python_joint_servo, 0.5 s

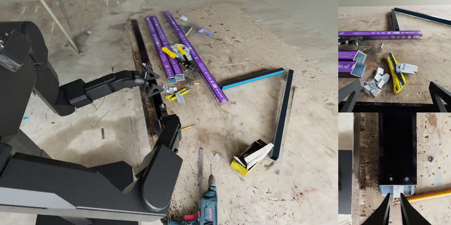R joints -55 8 84 -65 -50 31 50, 420 99 27, -1 41 -91, 100 3 1, 14. L joints -5 -16 11 104 17 -5 -33, 436 336 116, 93 3 -37, 3 -100 -1, 99. Camera 328 -397 757, 14 63 -76, 98 -21 0
right.servo_j([-0.966, 0.135, 1.474, -1.142, -0.870, 0.536, 0.874])
right.gripper.move(0.014)
left.servo_j([-0.082, -0.278, 0.187, 1.813, 0.305, -0.085, -0.577])
left.gripper.move(0.099)

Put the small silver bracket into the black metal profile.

right.servo_j([-1.020, 0.282, 1.419, -1.388, -0.993, 0.501, 1.019])
right.gripper.move(0.070)
